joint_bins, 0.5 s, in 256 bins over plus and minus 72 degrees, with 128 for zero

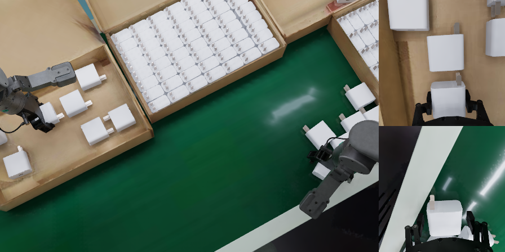R joints 50 75 -79 -115 -26 -3 68, 301 -309 23, 5 -4 -100, 67 74 1, 70. L joints -84 36 120 -45 -44 14 -58, 532 333 28, 7 -19 -98, -94 -33 0, 50. Camera 124 46 1097, 29 -5 -96, -16 -99 0

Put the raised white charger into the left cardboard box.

128 128 128 128 128 128 128 239 128 128 128 128 128 128 128 54
